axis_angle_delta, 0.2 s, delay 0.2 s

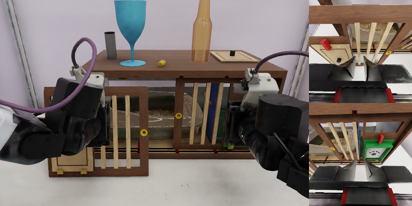R 334 -185 161, 100 2 -4, 2 -100 1, 28. L 318 157 143, 96 2 -29, 2 -100 0, 27. Camera -145 6 425, 92 2 -40, 2 -100 0

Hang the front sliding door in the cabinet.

right position: -2.0 -1.3 -0.5; rotation: -0.07 0.98 -0.19 2.7; gripper: 2.8
left position: 0.0 0.0 0.0; gripper: 2.7
